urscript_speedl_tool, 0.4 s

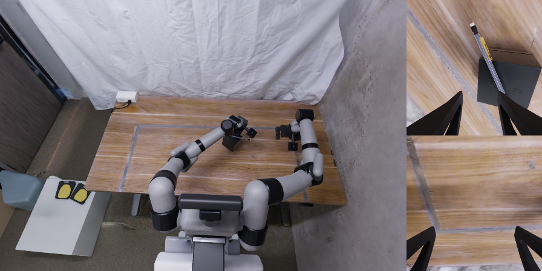R 438 1014 614, -2 99 11, -100 -3 7, 89. L 197 1051 691, 19 96 20, -60 28 -75, 40. Camera 1196, -1 85 53, 100 1 0

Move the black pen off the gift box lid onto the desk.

speedl(in_tool([0.012, -0.008, -0.002, 0.05, 0.13, -0.01]), a=5) # right
rq_move(2) # right
speedl(in_tool([0.029, 0.014, 0.015, -0.19, -0.09, -0.01]), a=5) # left
rq_move(140) # left
